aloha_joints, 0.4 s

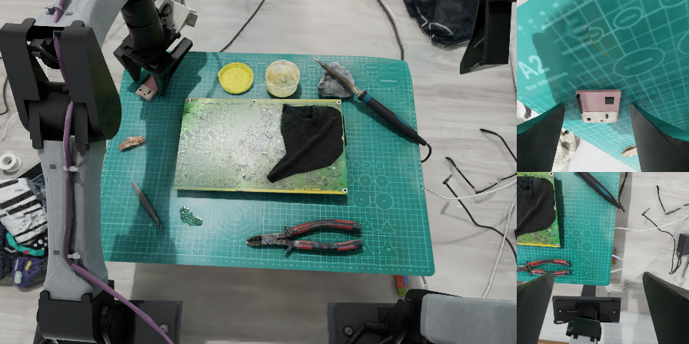R joints -10 86 111 -88 -6 -10, 277 -269 316, 48 2 -88, 3 -100 0, 87. L joints -3 149 134 -76 -1 27, 462 220 12, -2 1 -100, -51 -86 0, 64. Camera 23 -8 631, 36 1 -93, 1 -100 -1
[-0.059, 2.602, 2.344, -1.335, -0.009, 0.479, 0.73, -0.181, 1.495, 1.945, -1.527, -0.104, -0.182, 1.00]

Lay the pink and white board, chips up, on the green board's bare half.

[-0.055, 2.604, 2.338, -1.335, 0.000, 0.474, 0.52, -0.181, 1.495, 1.945, -1.527, -0.104, -0.182, 1.00]
